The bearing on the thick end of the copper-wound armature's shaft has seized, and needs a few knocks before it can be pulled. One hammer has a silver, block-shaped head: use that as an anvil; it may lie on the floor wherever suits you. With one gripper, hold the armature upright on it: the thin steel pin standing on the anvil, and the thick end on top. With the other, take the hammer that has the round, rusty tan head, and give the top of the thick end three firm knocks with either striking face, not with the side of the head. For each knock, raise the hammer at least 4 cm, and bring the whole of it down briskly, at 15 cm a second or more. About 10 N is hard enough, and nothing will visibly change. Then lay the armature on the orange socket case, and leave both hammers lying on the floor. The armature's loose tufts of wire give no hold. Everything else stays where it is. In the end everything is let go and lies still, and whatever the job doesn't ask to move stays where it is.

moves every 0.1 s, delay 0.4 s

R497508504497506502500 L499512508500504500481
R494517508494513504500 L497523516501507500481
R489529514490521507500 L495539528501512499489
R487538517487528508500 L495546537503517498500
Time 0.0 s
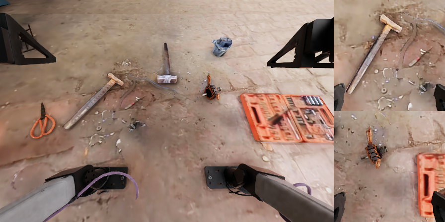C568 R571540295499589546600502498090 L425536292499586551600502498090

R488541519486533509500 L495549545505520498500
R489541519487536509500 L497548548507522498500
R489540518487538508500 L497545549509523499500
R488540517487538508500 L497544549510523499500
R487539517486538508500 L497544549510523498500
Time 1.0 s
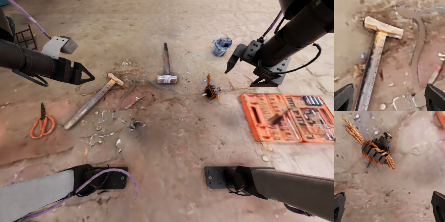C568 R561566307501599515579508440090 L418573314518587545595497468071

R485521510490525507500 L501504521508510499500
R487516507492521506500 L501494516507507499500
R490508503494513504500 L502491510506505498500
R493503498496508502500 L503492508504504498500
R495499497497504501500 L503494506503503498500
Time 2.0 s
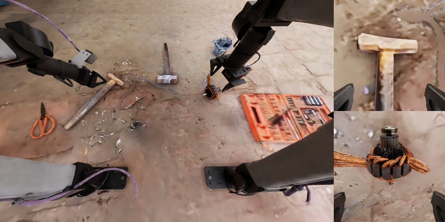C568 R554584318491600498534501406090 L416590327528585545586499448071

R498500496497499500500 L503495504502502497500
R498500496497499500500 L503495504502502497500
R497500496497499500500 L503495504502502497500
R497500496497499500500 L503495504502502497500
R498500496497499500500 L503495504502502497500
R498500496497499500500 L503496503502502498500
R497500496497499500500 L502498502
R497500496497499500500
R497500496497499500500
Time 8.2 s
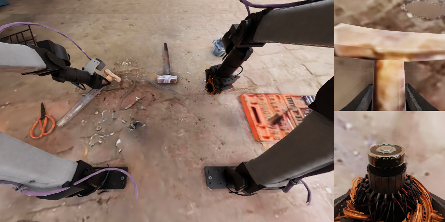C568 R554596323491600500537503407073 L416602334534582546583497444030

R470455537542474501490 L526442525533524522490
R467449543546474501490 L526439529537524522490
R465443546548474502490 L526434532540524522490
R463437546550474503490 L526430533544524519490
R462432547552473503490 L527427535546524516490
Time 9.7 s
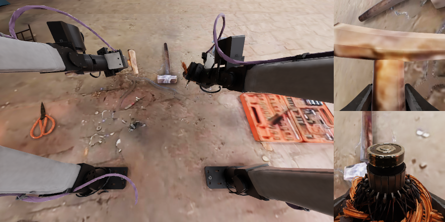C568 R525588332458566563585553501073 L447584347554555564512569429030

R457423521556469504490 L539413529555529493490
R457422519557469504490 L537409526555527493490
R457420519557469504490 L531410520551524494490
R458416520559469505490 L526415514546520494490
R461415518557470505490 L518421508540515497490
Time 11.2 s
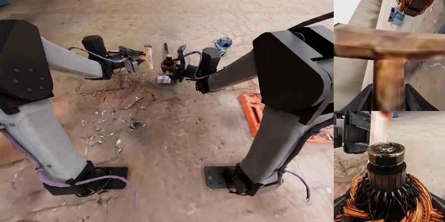C568 R500587344410513542544510589073 L467583359588513545504594465030

R492475504513496504490 L505437506528504502490
R493482503511497503490 L505437506528504502490
R493489503508497502490 L505437506528504502490
R494496504505498502490 L505437506528504502490
R494504504502498501490 L505438506528504502490
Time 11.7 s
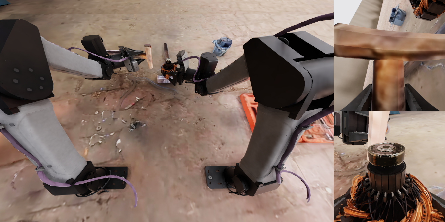C568 R500592343410514541543511590073 L467582359588512545505594466030

R495503504 L505441506527503502490
R495503503 L504448503525502502490
R495503503 L503455501521502501490
R495503503 L503457501520501501490
R495503503 L502457501520501501490
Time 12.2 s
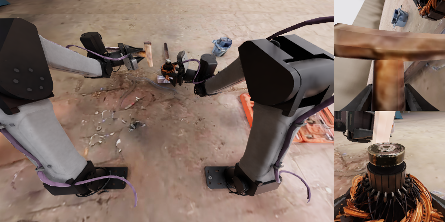C568 R499592343409510539540507591073 L468579360589510544504595470030

R495503503 L502458501519501501490
R496503503 L502458501519501501490
R496503502 L502459502518500501490
R497503502 L502459502518500501490
R497503502 L502459502519500501490
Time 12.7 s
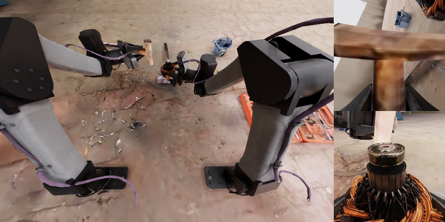C568 R499592343408510539539506592073 L468577360590508543504596474030

R497503502 L502459502519500501490
R497503502 L502459502518500501490
R497503502 L502459502518500501490
R497503502 L502459502518500501490
R498503501 L502459502518500501490
R498503501 L502459502518500501490
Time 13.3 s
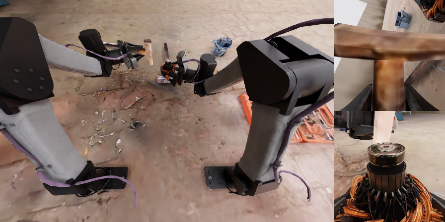C568 R499592343408510538539506592073 L468577360590508543504597474030

R498503500 L502459502518500501490
R498503500 L502461502517500501490
R499503500 L501463502516500501490
R499503500 L500468501514500501490
R499503500 L499476501511500501490
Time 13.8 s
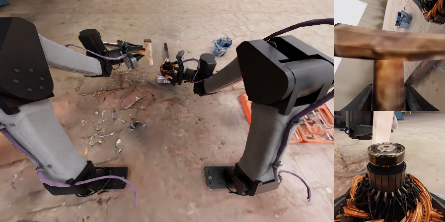C568 R499592344408510538539506592073 L468577360590508543503597475030

R498503500 L499483500509500501490
R499503500 L499485501507499501490
R499503500 L499486501507499501490
R499503500 L499486501507499501490
R499503500 L499486501507499500490
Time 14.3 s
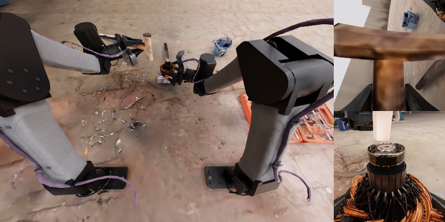C568 R499592344408510538539506592073 L469571361590505543503599483030

R499503500 L499486501507499500490
R499503500 L499486501507499500490
R499503500 L499486501507499500490
R499503500 L499487501506499500490
R499503500 L499488501505499500490
R499503500 L499489501504499500490
R499503500 L499490501504499500490
R500503499 L499490501504499500490
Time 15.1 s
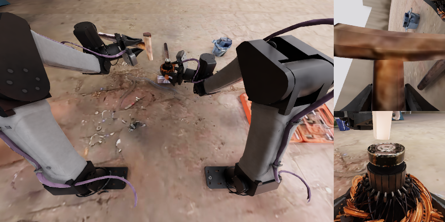C568 R498592344408510538539506592073 L469570361590504543503599485030

R500503499 L499490501504499500490
R500503499 L499489501504499500490
R500503499 L499490501504499500490
R500503499 L499490501504499500490
R500503499 L499491501503499500490
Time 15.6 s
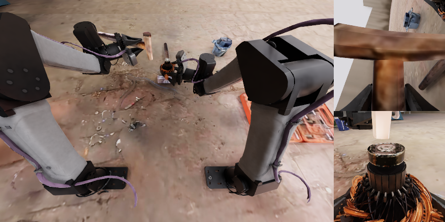C568 R498592344408510539539506592073 L469570361590504543503599486030

R500503499 L499491501503499500490
R500503499 L499491501503499500490
R500503499 L499491501
R500503499 L499491501503499500490
R500503499 L499491501
R500503499 L499492501
R500503499 L499494501
R500503499 L499497501
R500503499
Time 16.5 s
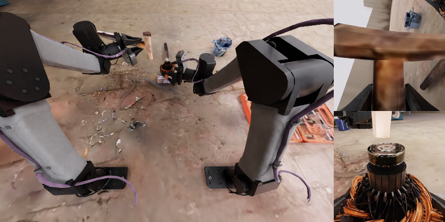C568 R498592344408510539539506592073 L469569361590503543503599487030

R500503499 L499502502
R500503499 L499502501
R500503499 L499502501
R500503499 L499502502
R500503499 L499502502
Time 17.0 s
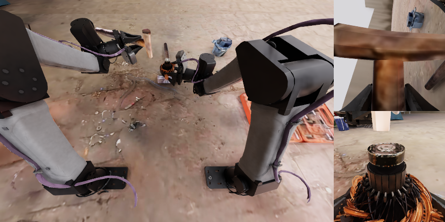C568 R498592344408510539540506592073 L469566361590502543503599490030

R500503499 L499502502
R500503499 L499502502
R500503499 L499502501
R500503500 L502480497504499500490
R500503500500500500490 L504459493508499499490
R500503500 L519443485512499499490
R500503500 L533437477514499498490
R500503500 L545456475510499499490
R500503500 L550481477504500499490
R501503500 L538508489497498499490
R501503500 L523525499493495500490
R501503500 L507531507492493500490
